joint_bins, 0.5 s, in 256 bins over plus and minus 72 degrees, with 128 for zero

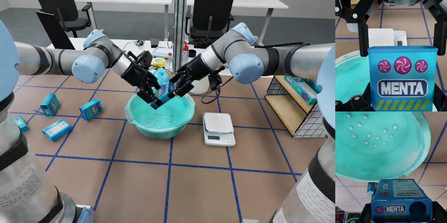R joints 97 -85 110 -123 -45 99, 475 13 256, -1 71 -70, -100 -1 -1, 88. L joints -91 -95 -116 -58 45 88, 475 43 217, 0 -71 -71, -100 0 0, 81. Camera -111 -18 674, 74 5 -67, 7 -100 1

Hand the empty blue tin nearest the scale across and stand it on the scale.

128 128 128 127 128 128 138 128 128 128 128 128 128 119
